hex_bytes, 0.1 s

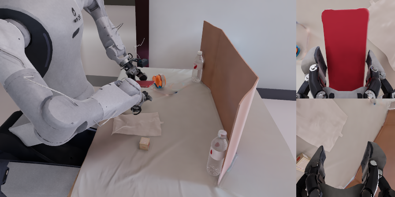R -24 640 866, 23 71 67, 58 -65 49, 74. L -38 681 1127, 61 71 -35, -51 2 -86, 84. Camera 827, 0 57 82, 100 0 0

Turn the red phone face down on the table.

7A97AF7F886D77E8CB68D7A27888089117BC6EBA82
